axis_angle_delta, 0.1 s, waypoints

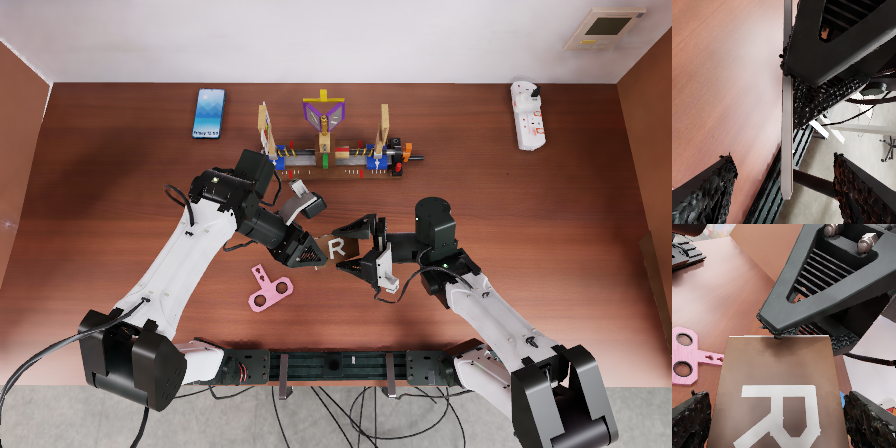R 218 -4 206, 2 98 -18, 71 12 69, 65. L 208 45 212, -24 -72 -65, -58 -43 70, 51. Camera 38 5 903, 31 0 -95, 0 -100 0

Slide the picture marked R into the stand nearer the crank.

right position: 0.0 0.0 0.0; rotation: -0.52 0.80 0.30 0.5; gripper: 2.4
left position: 0.0 0.0 0.2; rotation: -0.75 -0.66 0.01 0.6; gripper: 5.2
